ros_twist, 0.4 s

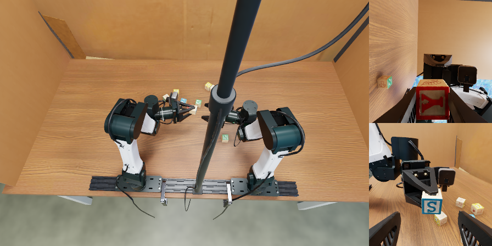R 289 -37 168, 23 97 -1, 97 -23 -1, 62. L 304 26 156, 19 -98 -2, 5 -2 100, 29. Camera -196 30 930, 49 3 -87, 3 -100 -1

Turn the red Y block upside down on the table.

right_twist: {linear: {x: -0.001, y: -0.001, z: 0.001}, angular: {x: 0.01, y: -0.01, z: 0.00}}
right_gripper: {position: 0.060}
left_twist: {linear: {x: 0.001, y: -0.001, z: -0.001}, angular: {x: -0.01, y: -0.01, z: 0.00}}
left_gripper: {position: 0.000}
